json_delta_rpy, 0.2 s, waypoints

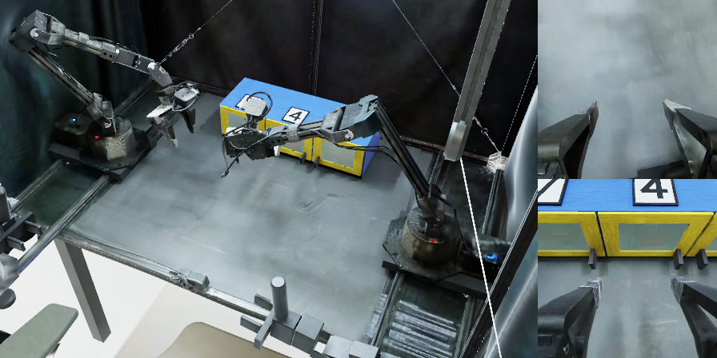R 108 19 128, 84 -1 -54, 0 -100 2, 67. L 76 267 88, -9 -43 -90, -98 20 0, 66. Camera -963 -468 1076, 67 30 -68, 41 -91 0

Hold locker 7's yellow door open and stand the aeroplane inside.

{"right": {"position": {"x": -0.2, "y": 3.2, "z": 4.2}, "rotation": {"roll": 0.5, "pitch": 0.1, "yaw": 0.1}, "grip": 1.00}, "left": {"position": {"x": 1.0, "y": -2.3, "z": 1.9}, "rotation": {"roll": -0.1, "pitch": -0.4, "yaw": -0.3}, "grip": 1.00}}
